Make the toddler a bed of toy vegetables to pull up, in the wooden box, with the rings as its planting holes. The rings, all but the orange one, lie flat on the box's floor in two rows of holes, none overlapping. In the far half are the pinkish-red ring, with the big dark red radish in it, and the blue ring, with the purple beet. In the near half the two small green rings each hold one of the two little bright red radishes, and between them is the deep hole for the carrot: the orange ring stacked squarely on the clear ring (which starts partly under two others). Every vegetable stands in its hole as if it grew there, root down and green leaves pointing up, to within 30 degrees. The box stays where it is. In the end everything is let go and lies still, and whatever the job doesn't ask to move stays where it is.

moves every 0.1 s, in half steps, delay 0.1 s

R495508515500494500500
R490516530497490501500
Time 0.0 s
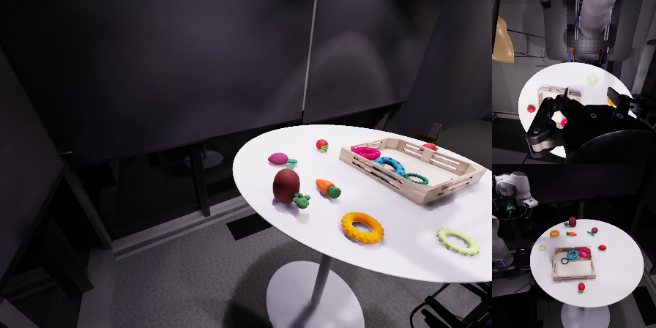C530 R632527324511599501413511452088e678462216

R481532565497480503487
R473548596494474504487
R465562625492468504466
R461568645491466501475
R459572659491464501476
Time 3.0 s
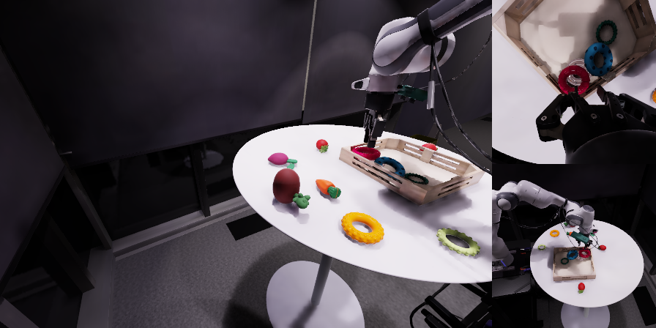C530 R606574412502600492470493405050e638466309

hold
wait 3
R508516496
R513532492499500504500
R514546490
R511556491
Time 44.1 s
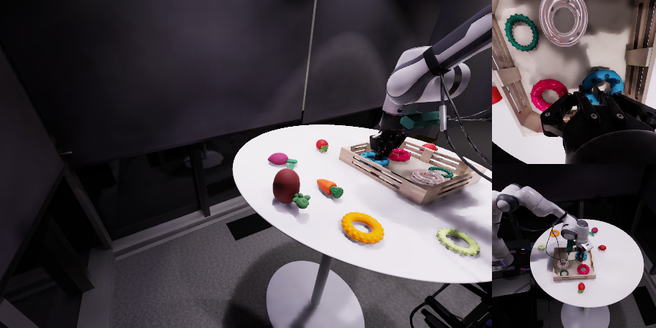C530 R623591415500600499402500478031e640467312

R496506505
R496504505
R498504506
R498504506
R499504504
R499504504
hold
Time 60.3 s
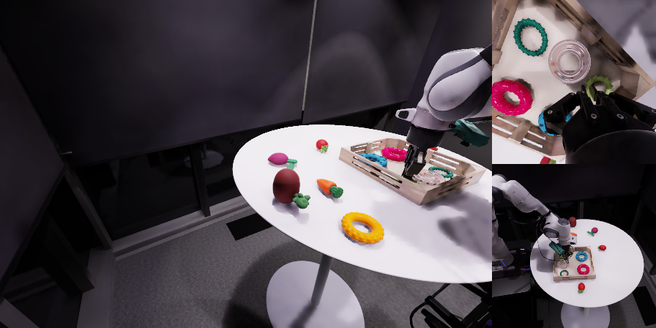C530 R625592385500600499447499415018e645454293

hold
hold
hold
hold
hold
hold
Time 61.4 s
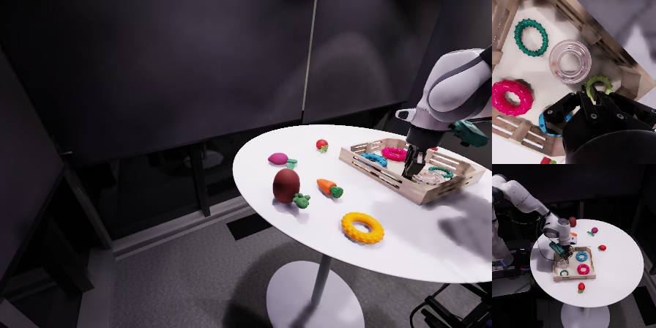C530 R625592385501600500447500415018e645454294

R500500500500500500513
R500500500500500500505
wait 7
R500480500
R500460500
R489440496503502503500
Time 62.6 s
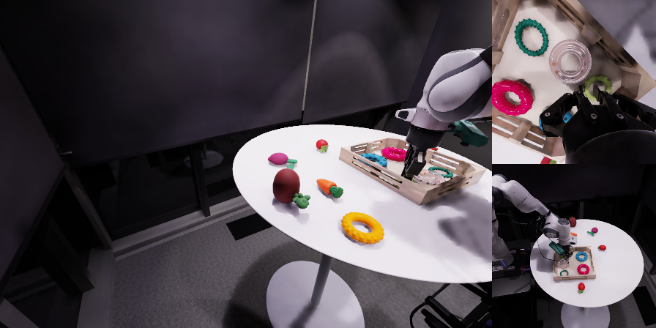C530 R625592385501600500447500415031e645454293

R480428489503504505500
R447414476505504510540
R415408464506506515540
R376414449509508518540
R350426437512510521540
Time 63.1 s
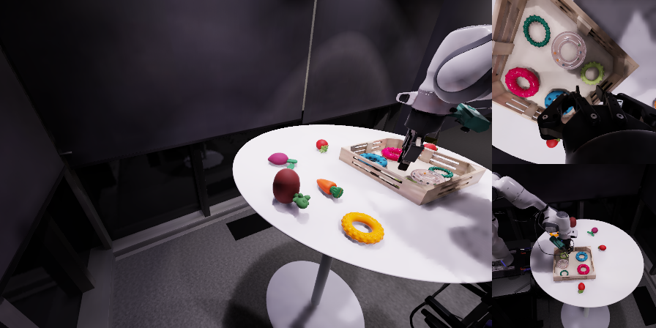C530 R617579387497600506444503417049e647451287

R334446427513510525534
R327464429515512526525
R331480432514512528516
R331490437514514528506
R335498440515514526500
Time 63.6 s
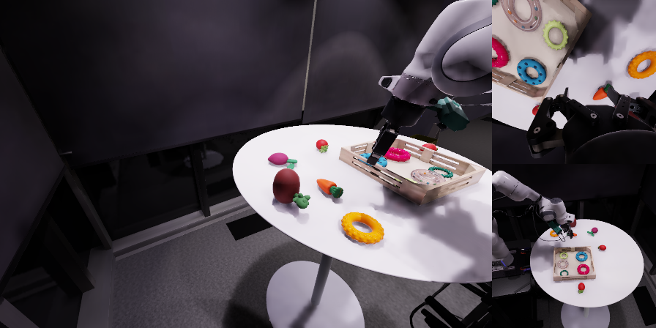C530 R585570378484597517439503421088e646449279

R337504445515514526500
R342510449515514524500
R347516454516512522500
R361518461515512520500
R372520467513510519500
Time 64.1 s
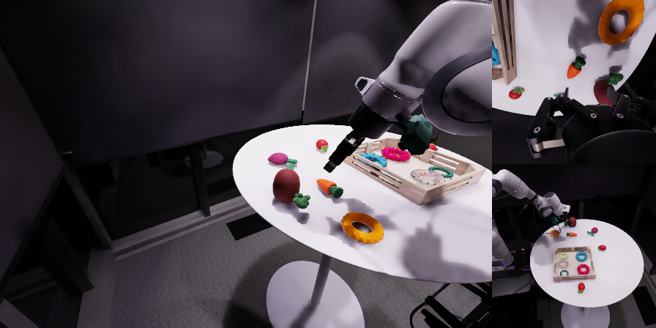C530 R553569368470591529433502426088e639450279

R391518479510510516500
R408518491509508511500
R430518502508508509500
R443516509508506507500
R462520515507504504500
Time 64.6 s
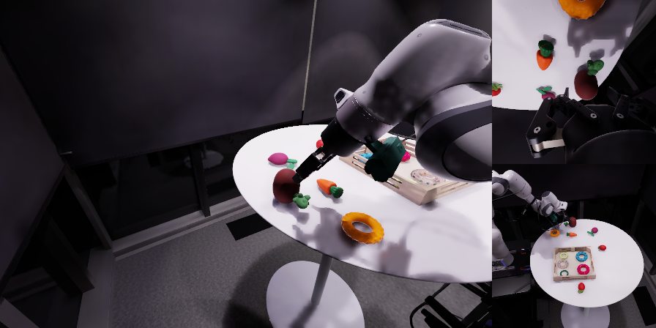C530 R534571361463586536429499429088e629454280

R475522519506504502500
R486518518
R493512516
R496504513
R497500510
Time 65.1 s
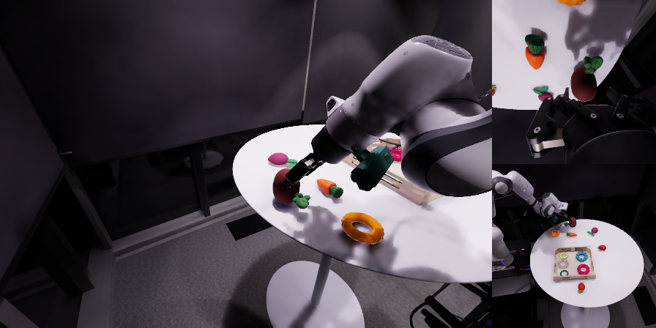C530 R530575362462584538428499431088e623457281

R499500510
R499500508
R498502506
R499502504
hold
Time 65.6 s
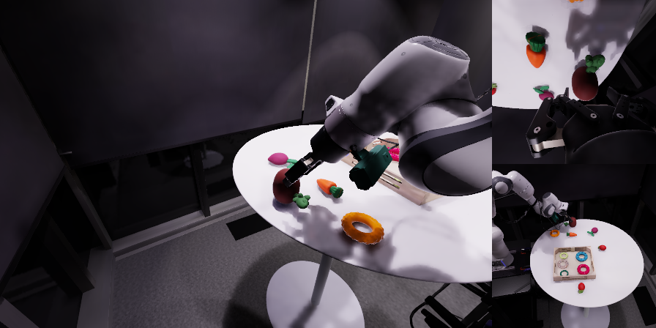C530 R530574364462584539428500431088e623457281

hold
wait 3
R496516507
R491532514
R486544518
R482550524
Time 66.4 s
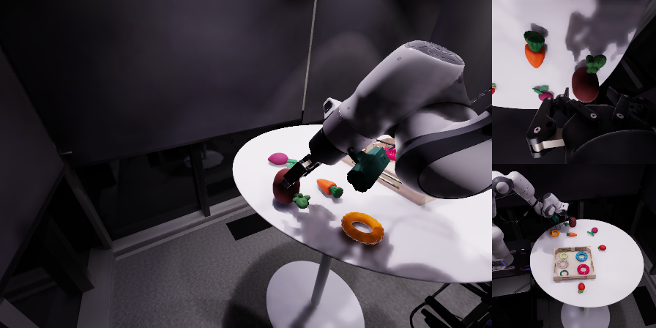C530 R529577364463584539428500431088e621458282

R482544524
R481536519
R484526516
R486518512
R489510507
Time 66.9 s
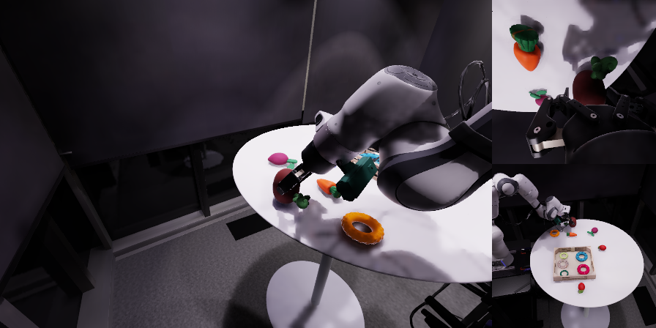C530 R527584368463584540428501431088e615463285

R492506504
R496502501
hold
hold
hold
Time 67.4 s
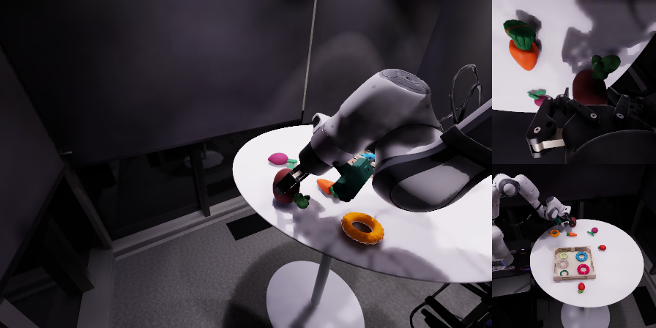C530 R526585368463584540428501431088e614464286

hold
hold
hold
R500500500500500500460
R500500500500500500460
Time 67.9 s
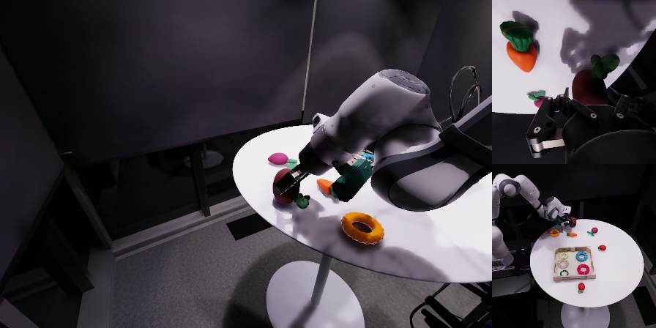C530 R526585368463584539427499432086e614464287

R500500500501498498460
R500500500501498498460
R503502499501498498460
R503502499500500500460
R503502499500500500460
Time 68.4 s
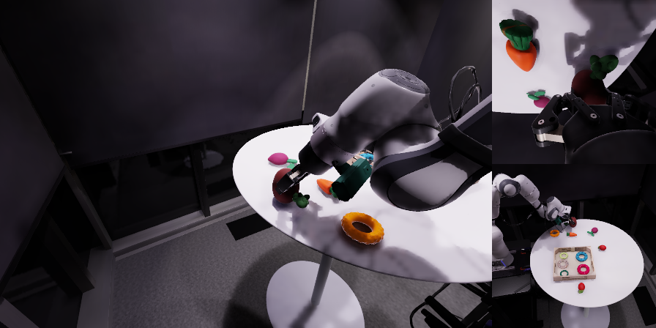C530 R526585368462584539427500431065e615464287

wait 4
R503482499
R503464499
R506444500499498496490
R510424501497496491490
R536418512492492480490
R558416523490488474490
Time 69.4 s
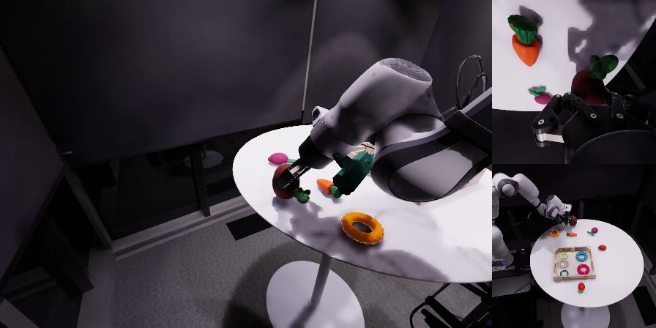C530 R526580369464585538429501430065e618461286

R591422538486482464490
R613428547485480457490
R626440552484476453490
R629450555482474452490
R631462555481474450490
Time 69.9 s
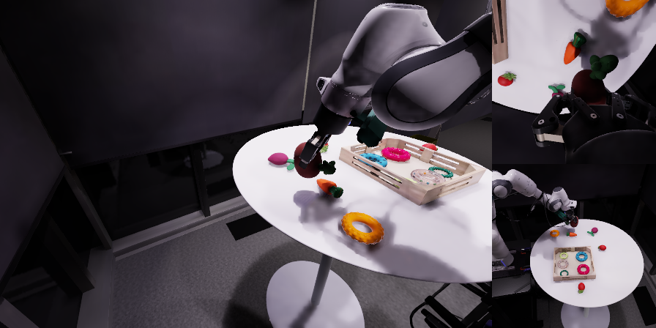C530 R544569377482595527439511422065e630456287

R633468558481474450490
R633474562479474447490
R639478570482472446490
R644484582483472442490
R645490589483472442490
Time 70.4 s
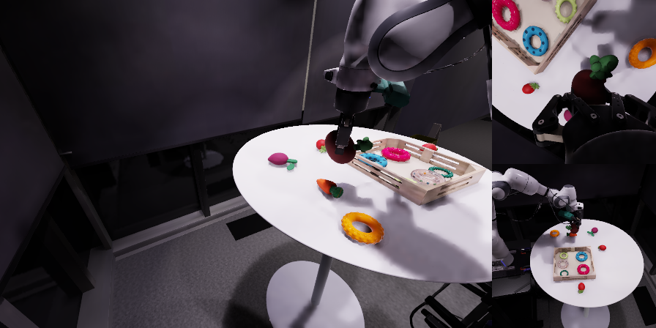C530 R570564387509599513459515410065e634456290

R649494593484474440490
R650494595484474440490
R650494595484474438490
R650494595486472439490
R650494595486472439490
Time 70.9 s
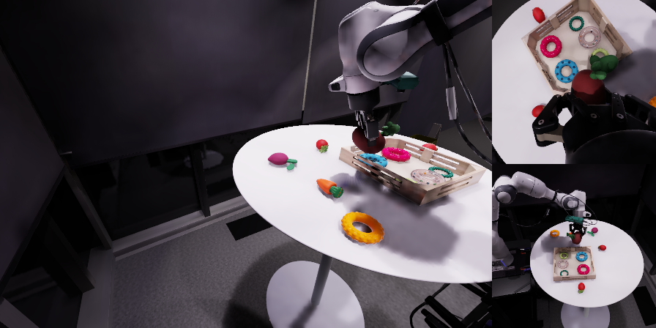C530 R599565400541591505483513402065e631462300

R652494594484472438490
R652496594485474436490
R650498595485474436490
R643504591486474439490
R635508588488474439490
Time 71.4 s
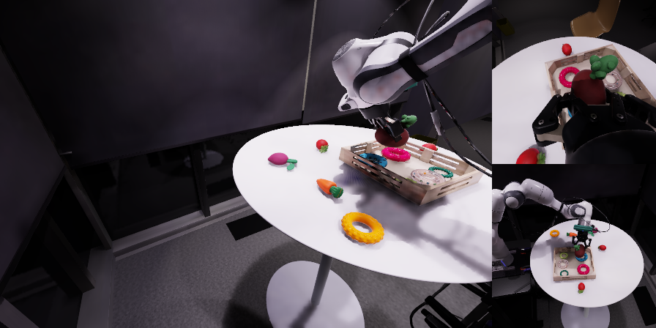C530 R627568414569572506506502400065e627471310

R612514574492476447490
R590516565494480454490
R552520548498486466490
R525522540502490475490
R508518532505492485490
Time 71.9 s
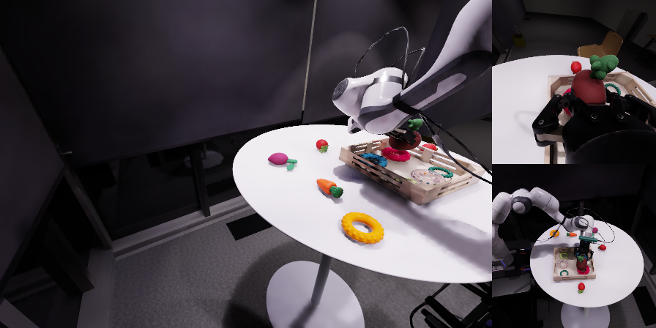C530 R646576422585552509518489402065e625480317

R503510530508494488490
R501502530509496490490
R501496528511496493490
R500494525510498495490
R501492521510498495490
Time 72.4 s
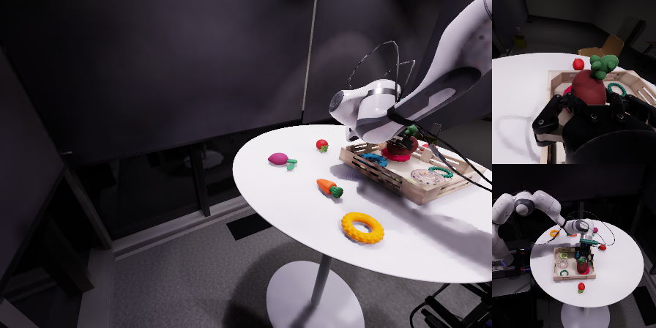C530 R646581423586549510519487403065e623484320

R501492521510498495490
R501492521510498495490
R502492520510498495490
R504492520510498495490
R502492520510498495490
R501492515508500496490
R501492509505500497490
